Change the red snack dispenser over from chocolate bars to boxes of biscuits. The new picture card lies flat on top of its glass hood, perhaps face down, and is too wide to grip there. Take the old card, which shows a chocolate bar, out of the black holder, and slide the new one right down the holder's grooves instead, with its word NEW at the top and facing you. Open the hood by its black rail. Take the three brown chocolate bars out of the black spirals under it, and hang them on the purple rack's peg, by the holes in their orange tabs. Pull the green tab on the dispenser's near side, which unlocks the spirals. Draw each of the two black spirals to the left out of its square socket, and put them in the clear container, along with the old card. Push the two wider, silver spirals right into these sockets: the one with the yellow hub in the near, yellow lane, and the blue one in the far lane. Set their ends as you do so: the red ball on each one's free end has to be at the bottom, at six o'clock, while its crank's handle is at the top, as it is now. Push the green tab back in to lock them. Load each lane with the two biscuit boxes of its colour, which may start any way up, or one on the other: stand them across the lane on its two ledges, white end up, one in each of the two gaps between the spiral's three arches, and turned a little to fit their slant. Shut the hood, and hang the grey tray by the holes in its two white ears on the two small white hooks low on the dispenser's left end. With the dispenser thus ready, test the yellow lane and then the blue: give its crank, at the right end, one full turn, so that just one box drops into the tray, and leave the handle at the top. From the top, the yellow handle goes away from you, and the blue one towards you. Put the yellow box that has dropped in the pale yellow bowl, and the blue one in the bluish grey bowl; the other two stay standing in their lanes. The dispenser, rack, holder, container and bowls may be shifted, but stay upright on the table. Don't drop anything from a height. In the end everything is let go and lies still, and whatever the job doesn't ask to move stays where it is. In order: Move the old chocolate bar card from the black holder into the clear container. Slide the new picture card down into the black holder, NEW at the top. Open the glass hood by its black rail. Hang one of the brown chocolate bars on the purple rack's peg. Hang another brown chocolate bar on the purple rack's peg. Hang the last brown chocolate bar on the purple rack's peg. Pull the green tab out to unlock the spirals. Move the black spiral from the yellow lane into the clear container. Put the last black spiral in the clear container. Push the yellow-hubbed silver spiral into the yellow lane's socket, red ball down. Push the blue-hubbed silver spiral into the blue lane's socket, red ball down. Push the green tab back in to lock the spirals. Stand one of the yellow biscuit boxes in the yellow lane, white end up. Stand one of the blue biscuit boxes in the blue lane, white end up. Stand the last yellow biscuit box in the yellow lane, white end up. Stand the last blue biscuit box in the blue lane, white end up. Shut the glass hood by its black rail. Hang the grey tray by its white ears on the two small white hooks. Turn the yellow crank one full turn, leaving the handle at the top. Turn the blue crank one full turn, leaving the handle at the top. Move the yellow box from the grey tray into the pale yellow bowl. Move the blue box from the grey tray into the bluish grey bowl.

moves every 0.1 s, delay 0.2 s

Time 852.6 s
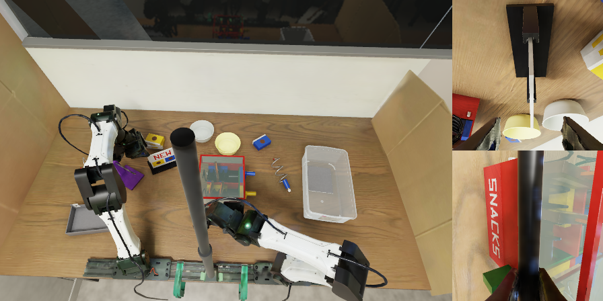C558 R506711331486580558504442581014 L425712387540590518461499592044

R499471510504500501490
R499461515506500501490
R499453518508500501490
R499448523510500501490
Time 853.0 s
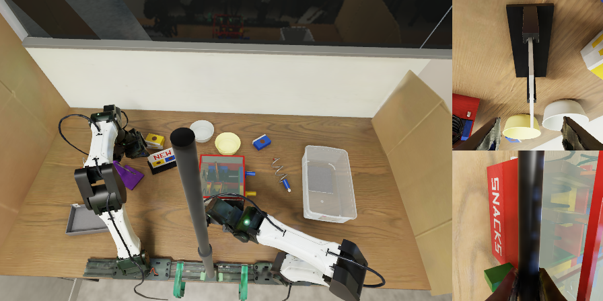C558 R506709331487582555504445583014 L425712387540590518461499592044

R499445527512500501490
R500443533513500501490
R500440539515500501490
R499439545516500501490
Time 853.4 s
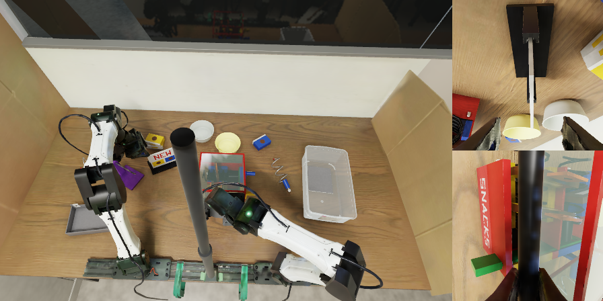C558 R506700334487583554503446584014 L425712387540590518461499592044

R499440548516500501490
R499444550515501501490
R500448550514501501490
R500455551513501500490
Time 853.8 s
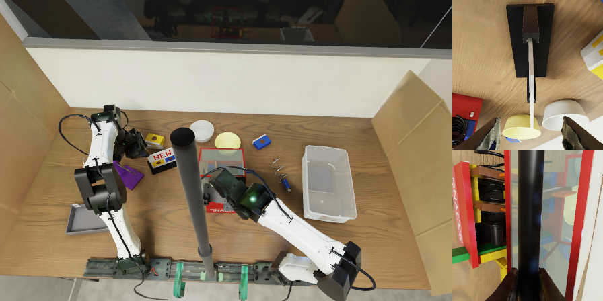C558 R506686345486579560502440580014 L425712387540590518461499592044

R500462551512501500490
R500469551510501500490
R500475551508501500490
R500481551507501500490
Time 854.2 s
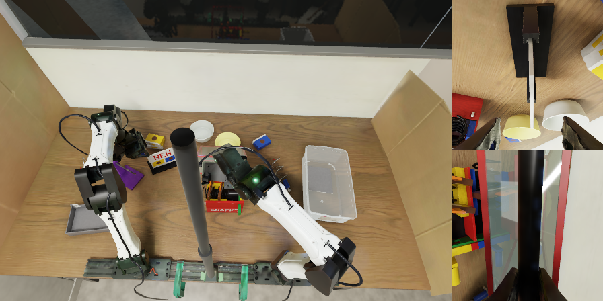C558 R506673361485572568502431573014 L425712387540590518461499592044

R500485551506501500490
R500491550505501500490
R501495550505501500490
R501500550504502500490
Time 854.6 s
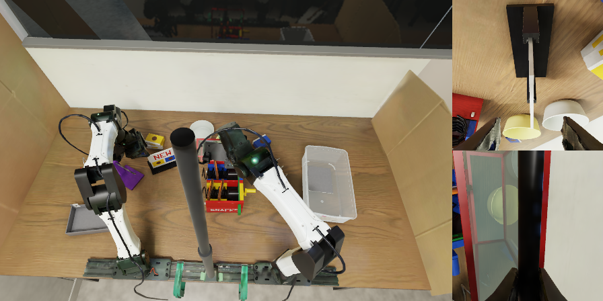C558 R506668375485567573502427568014 L425712387540590518461499592044

R501504549503502500490
R501508547503502500490
R502512545503502500490
R502515541
